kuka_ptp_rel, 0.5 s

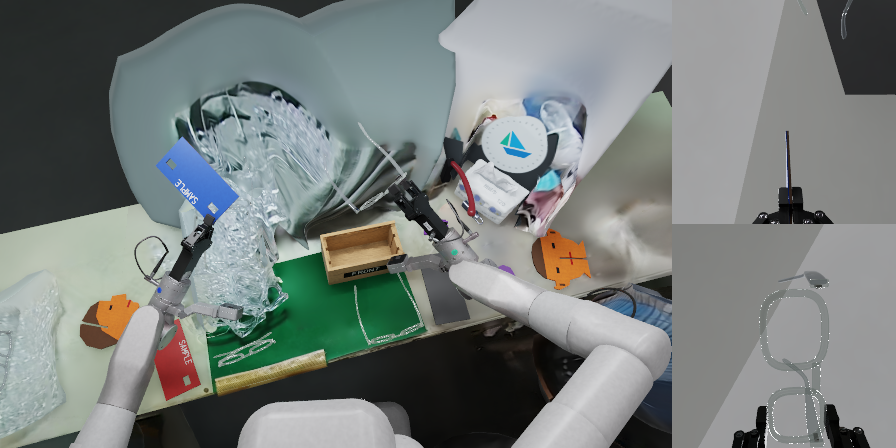R joints 81 51 -124 -85 -31 44 -58, 553 -167 305, 67 62 41, -72 43 54, 46. L joints -6 45 20 -91 54 -18 37, 513 219 287, 70 -54 47, 44 -18 -88, 3. Camera 73 -12 1133, 44 -2 -90, -6 -100 -1

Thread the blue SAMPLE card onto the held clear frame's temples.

R: GRIP(0.4)
L: PTP_REL {A1 -14.85, A2 2.44, A3 1.87, A4 16.24, A5 9.79, A6 -2.07, A7 -18.13}
L: GRIP(0.0)
